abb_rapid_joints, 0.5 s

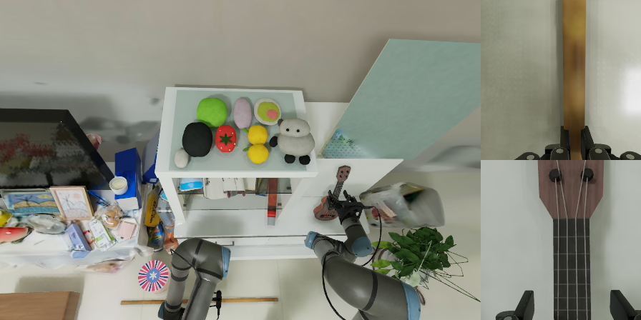R joints -112 -125 -115 38 111 -9, 641 -581 609, 95 -1 -32, -1 -100 2, 71. L joints -109 -181 -128 39 92 72, 222 62 14, 0 0 -100, -100 2 0, 13. Camera 149 -2 1774, 50 -9 -86, -4 -100 8
T_ROB_R: MoveAbsJ [-112.3,-124.6,-114.9,38.1,111.2,-9.2], vmax, fine, tool0;
T_ROB_R: g_MoveTo 70.8;
T_ROB_L: MoveAbsJ [-108.9,-181.1,-127.7,39.2,91.7,71.9], vmax, fine, tool0;
T_ROB_L: g_MoveTo 13.0;

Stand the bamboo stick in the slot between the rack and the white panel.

T_ROB_R: g_MoveTo 70.0;
T_ROB_L: MoveAbsJ [-109.2,-178.6,-131.0,40.0,91.7,71.6], vmax, fine, tool0;
T_ROB_L: g_MoveTo 0.3;
